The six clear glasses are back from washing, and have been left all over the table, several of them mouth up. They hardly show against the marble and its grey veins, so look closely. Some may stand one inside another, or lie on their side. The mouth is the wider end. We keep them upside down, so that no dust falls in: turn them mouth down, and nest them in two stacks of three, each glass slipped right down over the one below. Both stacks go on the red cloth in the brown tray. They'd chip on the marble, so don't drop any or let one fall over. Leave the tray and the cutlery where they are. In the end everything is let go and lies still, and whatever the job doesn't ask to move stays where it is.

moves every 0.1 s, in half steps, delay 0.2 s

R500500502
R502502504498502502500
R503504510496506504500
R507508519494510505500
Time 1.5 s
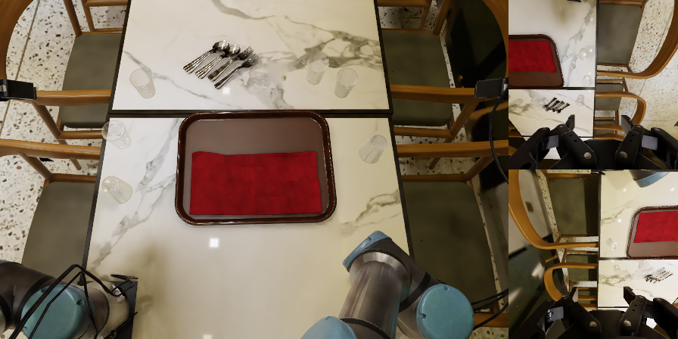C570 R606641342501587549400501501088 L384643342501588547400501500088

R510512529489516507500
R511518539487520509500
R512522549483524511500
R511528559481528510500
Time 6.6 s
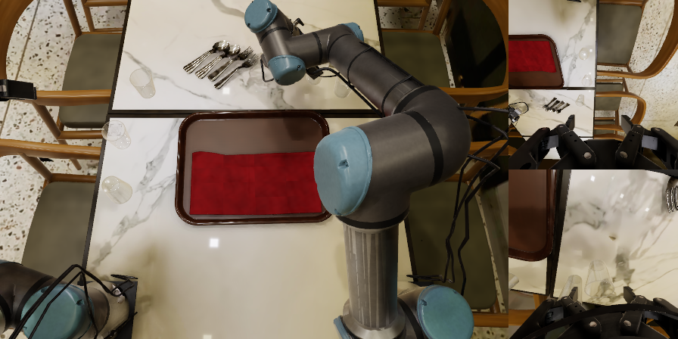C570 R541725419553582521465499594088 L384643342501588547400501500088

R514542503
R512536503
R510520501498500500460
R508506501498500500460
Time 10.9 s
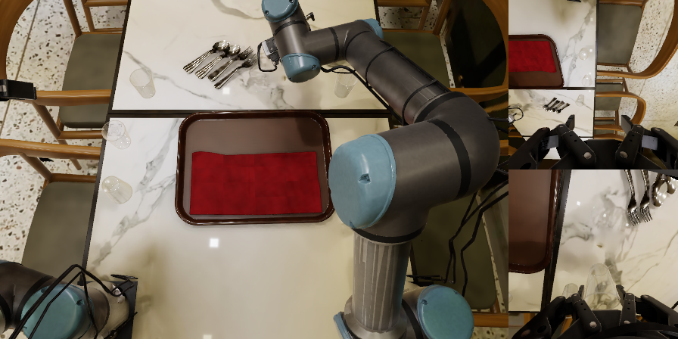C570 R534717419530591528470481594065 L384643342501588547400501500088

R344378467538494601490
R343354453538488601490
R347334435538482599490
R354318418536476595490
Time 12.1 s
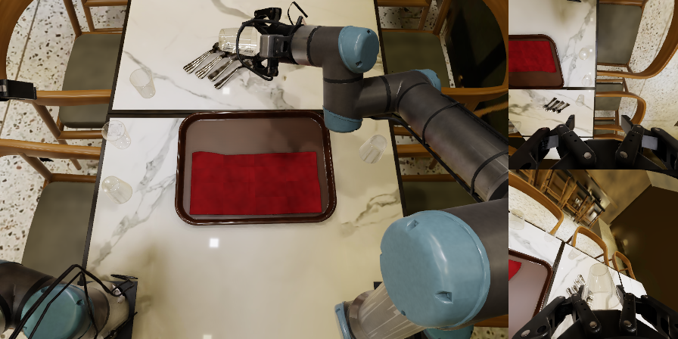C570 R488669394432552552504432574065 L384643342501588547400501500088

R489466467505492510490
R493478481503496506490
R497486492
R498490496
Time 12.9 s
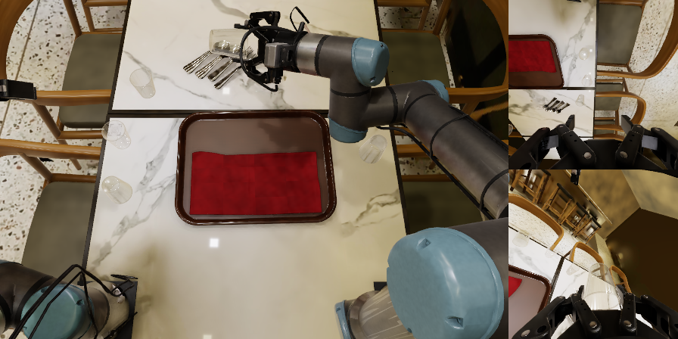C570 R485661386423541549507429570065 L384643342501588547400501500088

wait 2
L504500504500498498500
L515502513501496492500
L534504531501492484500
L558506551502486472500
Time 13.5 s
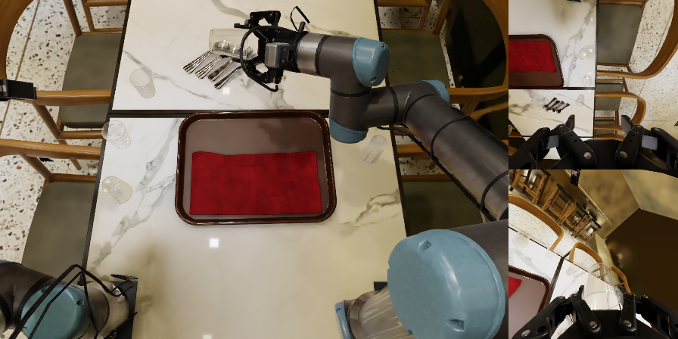C570 R485660386423541549507429570065 L384643343501588547400502500088

L583508571503480462500
L605510589502474450500
L628512603501470440500
L647514614498468432500
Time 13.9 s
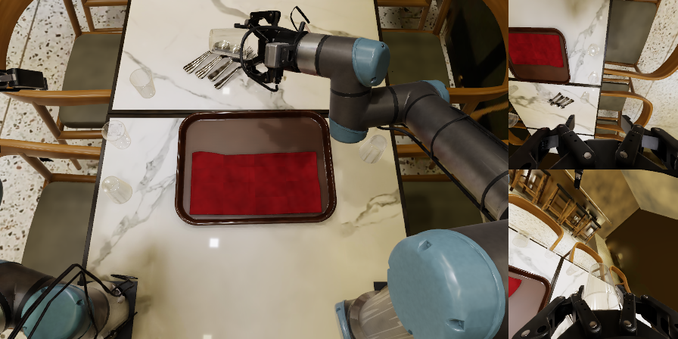C570 R485660386423541549507429570065 L390644348507587548401512494088

L663518620494466423500
L675520623491466417500
L681522619485466412500
L685524613479468410500
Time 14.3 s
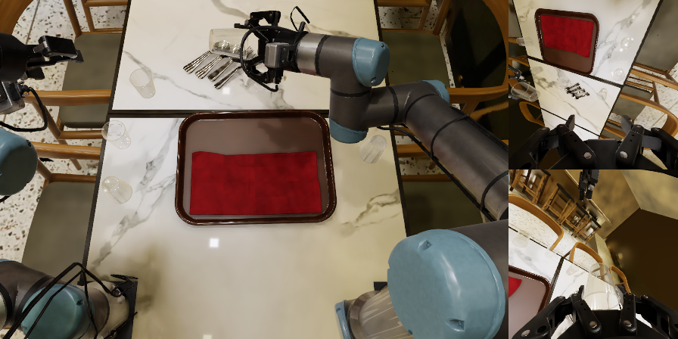C570 R485660386423541549507429570065 L406645361524583550409538482088

L686524603473472410500
L681526591469474409500
L676528577465478413500
L666532562461482417500
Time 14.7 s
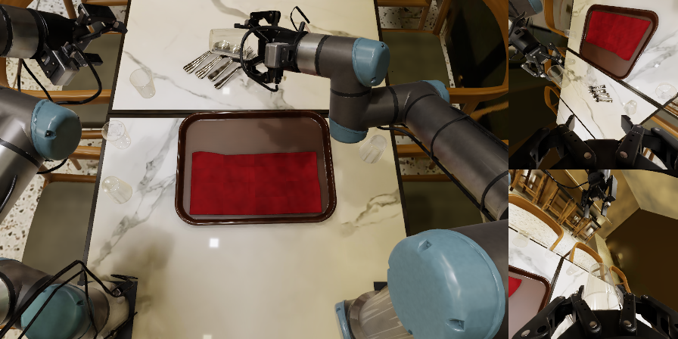C570 R485660386423541549507429570065 L428648375547573550432566467088

L655534547458488420500
L640534531456492426500
L625534520457496432500
L608534509459498440500
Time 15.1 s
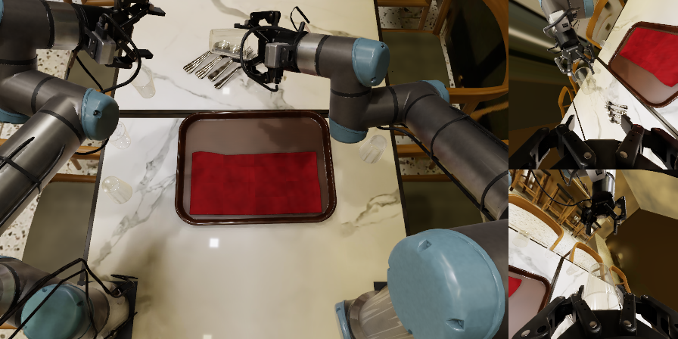C570 R485660386423541549507429570065 L448651384567560544462579451088

L592532501462500449500
L575530494467502459500
L559526493473504468500
L541520491480504476500
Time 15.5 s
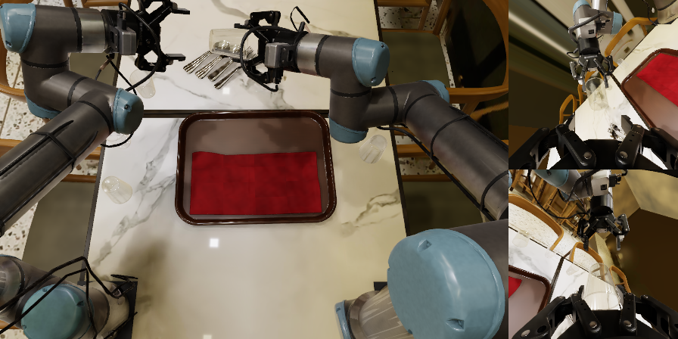C570 R485660386423541549507429570065 L462655386580547536483576437088

L527514494487502485500
L514508495493502491500
L508506497496500496500
L504504498
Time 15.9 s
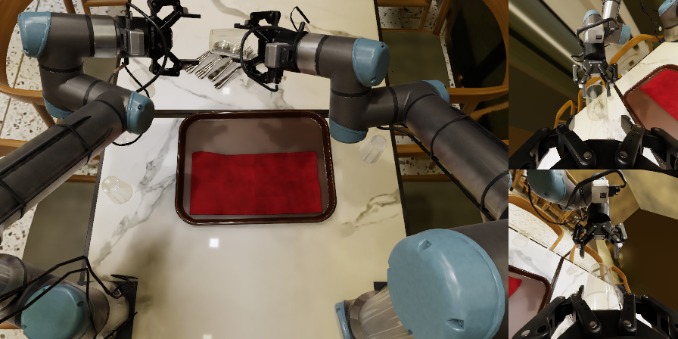C570 R485660386423541549507429570065 L467657385586541531491572431088

L502502498
L502502500
hold
hold
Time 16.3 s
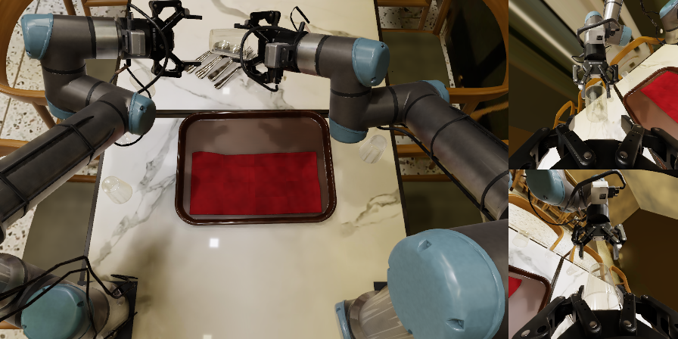C570 R485660386423541549507429570065 L468658385586540531492571430088

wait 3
L508504505
L517506507
L525508510
L533508511
L537508509
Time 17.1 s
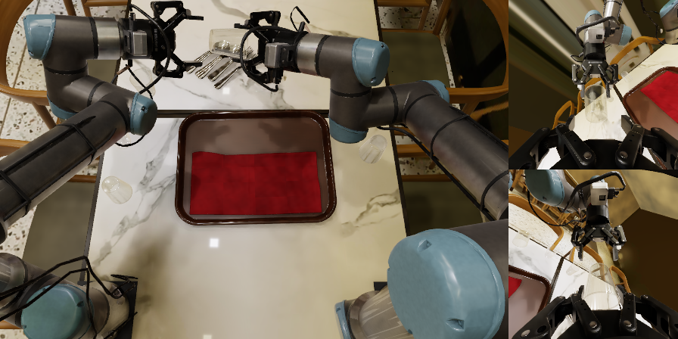C570 R485660386423541549507429570065 L469659385586541531492571430088

L540508507
L540508505
L540508505
L532506505
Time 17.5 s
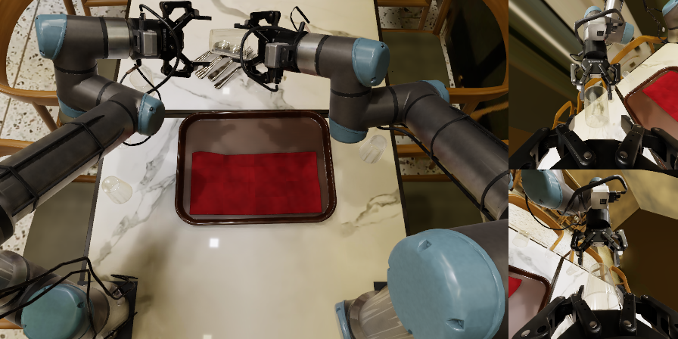C570 R485660386423541549507429570065 L473660386586541531492571430088

L524504504500500500460
L518504503500500500460
L512502503500500500460
L508500503
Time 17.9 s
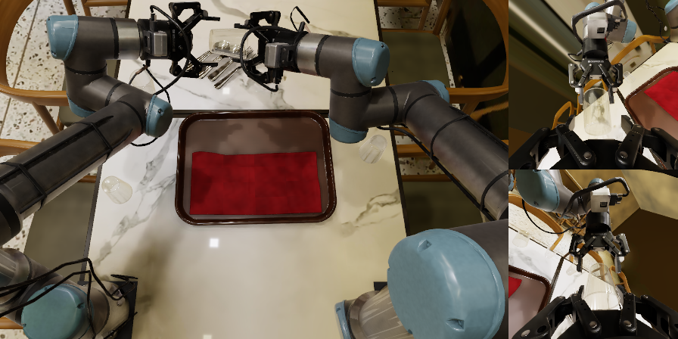C570 R485660386423541549507429570065 L477661387586541531492571430087

L504500502500500500460
L502498500500500500460
L502498500500500500460
L502498500500500500460
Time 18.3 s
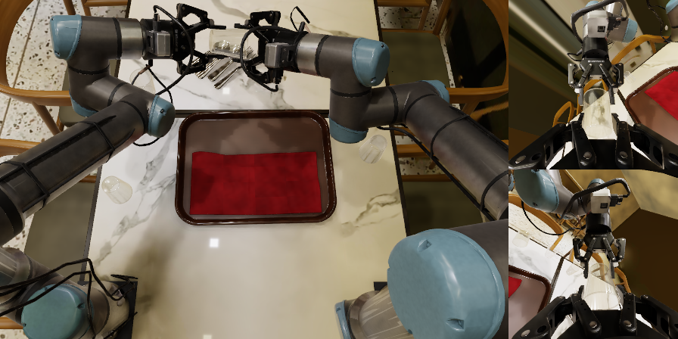C570 R485660386423541549507429570065 L478661387586541531491571430054

R500498500500500500524 L502498500500500500460
R500498500500500500524 L500498500
R508492499500500500524 L492490501
R518484497500500500524 L482484501
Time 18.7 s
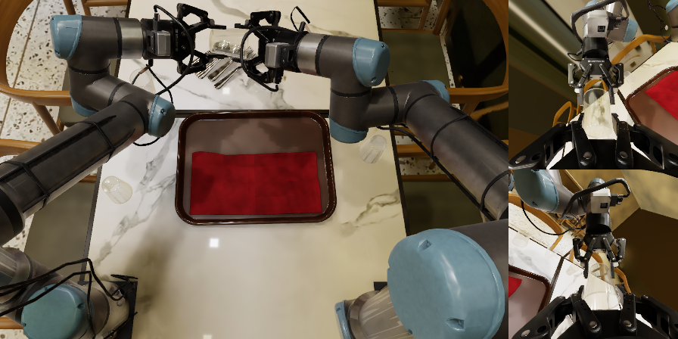C570 R485660386423541549507429570065 L478661387586541531491571430054

R526476496500500500523 L474478502
R532474497500500500507 L466470503
R535472495 L463468505
R537472495 L461466505
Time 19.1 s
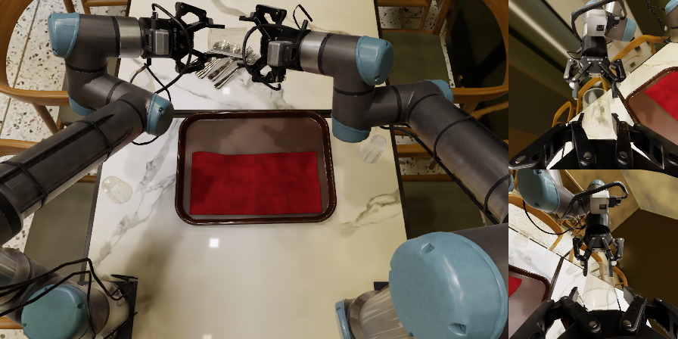C570 R486659386423541549507429570088 L477660387586541530491570430054

R528478496 L470472504
R520486498 L478480502
R512492497 L486486501
R506498498 L492490501
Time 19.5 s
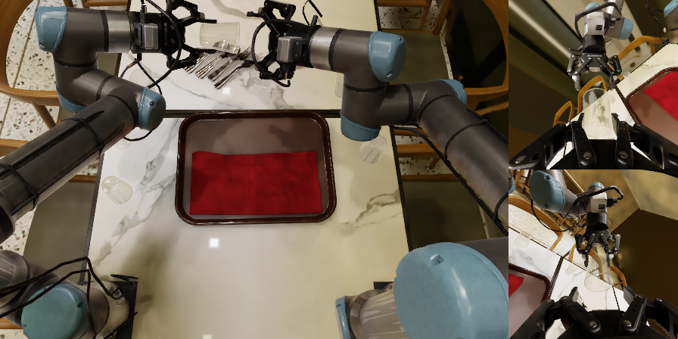C570 R490655385423541549507429570088 L473657388586541530491570430054

L494492500
L496494500
L496494500
hold
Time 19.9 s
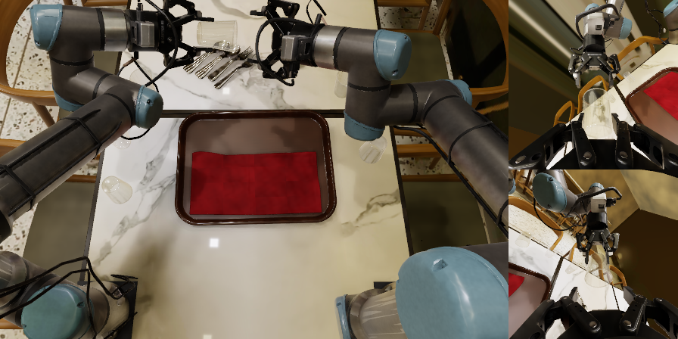C570 R492655385423541549507429570088 L472656388586541531491570430054

hold
hold
hold
hold
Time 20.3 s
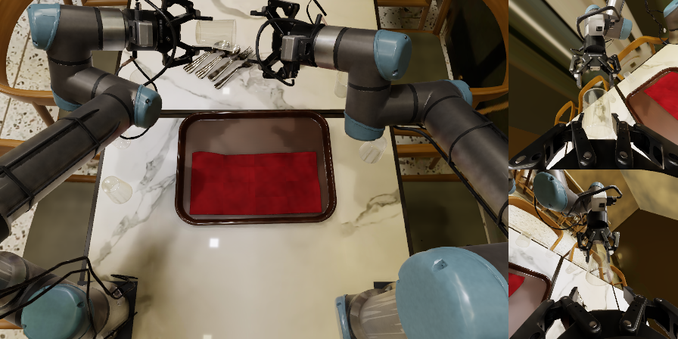C570 R492655385423541549507429570088 L472655388586541531491571430054

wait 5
R504502502500500498500
R511512511505500492500
R522530524509502483500
R537550537516504473500
R554572553521504460500
R571594562526504448500
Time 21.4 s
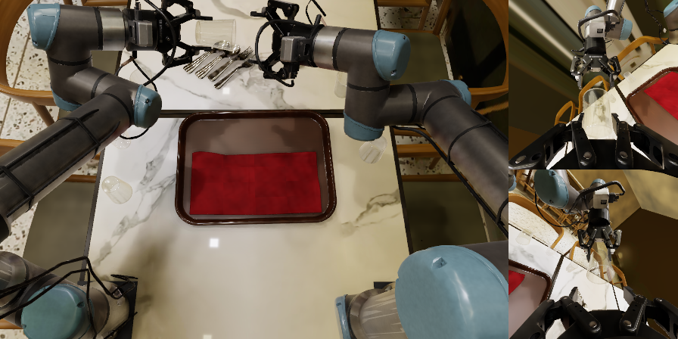C570 R492656386424543549505428569088 L472655388586541531491571430054

R591614570529504436500
R606630573530500426500
R623642572531498416500
R637650569528494408500
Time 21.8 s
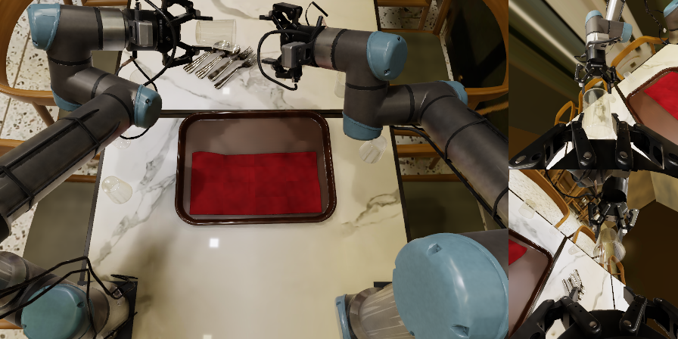C570 R500666393435551556491422561088 L472655388586541531491571430054

R649654562524490402500
R660654553520486397500
R667652542515480395500
R670644530509478392500
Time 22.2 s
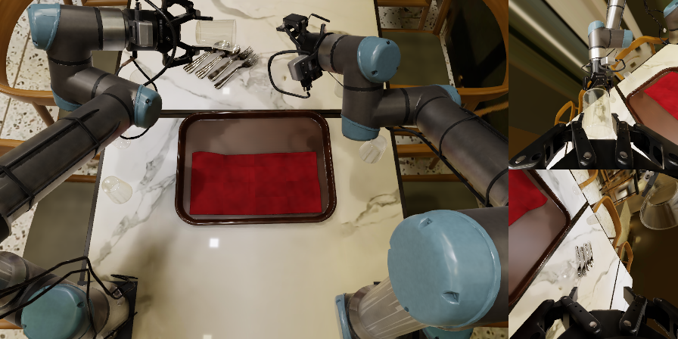C570 R515684402455564562461423551088 L472656388586541531491571430054

R671634518501474394500
R666624507496472397500
R659610499490472403500
R645596494487472413500
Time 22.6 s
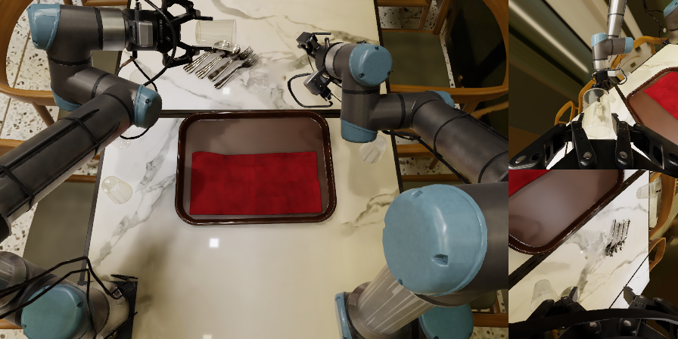C570 R535701406481575563428446543088 L472656388586541531491571430054

R629580488484474422500
R611566487483478432500
R589552485484482447500
R565536487487486461500
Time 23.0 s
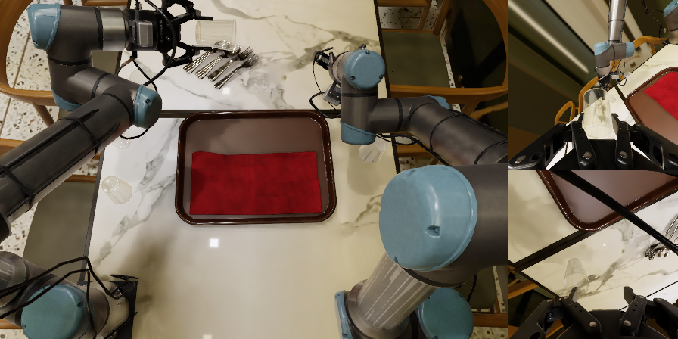C570 R553713406504581559409478535088 L472656388586541531491571430054

R543524491492492475500
R525514494495496486500
R514508497497498492500
R506504498
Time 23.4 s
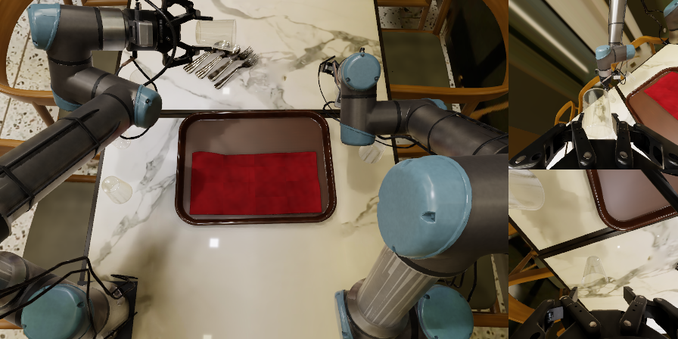C570 R562718405515582555405497530088 L472656388586541531491571430054

R504502498
hold
hold
hold
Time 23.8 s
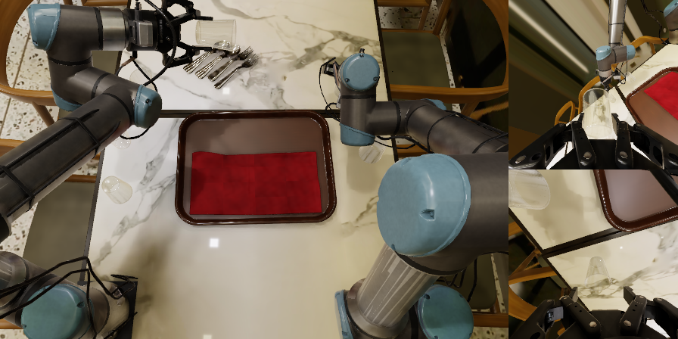C570 R563719405517582555405500530088 L472656388586541531491571430054

L506506497500502502490
L519522488501502508490
L538548473507506519490
L558578451512508531490
L574610428517514543490
L582638402523518558490
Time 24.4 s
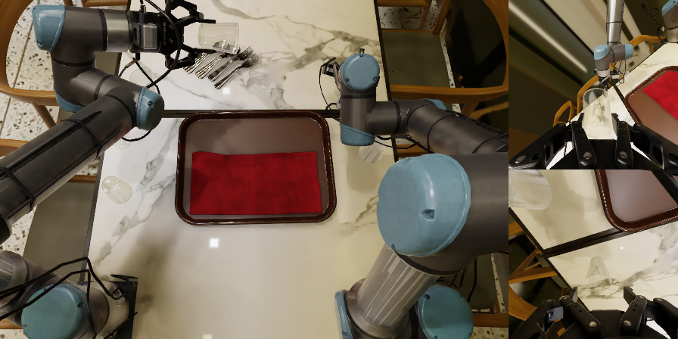C570 R563719404517582554404500529088 L474658387585543530489571431054

L580662378530526571490
L570680355538534581490
L549688339545542592490
L526690332552552599490
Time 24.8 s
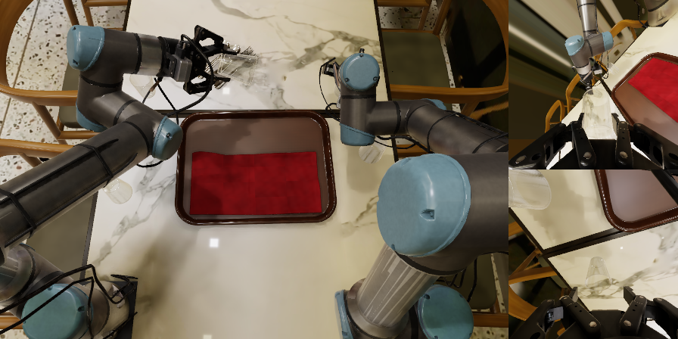C570 R563719404517582554404500529088 L483673376576558529468572438054

L498682331558560603490
L473666339562566605490
L452644354566570604490
L438620375566572600490
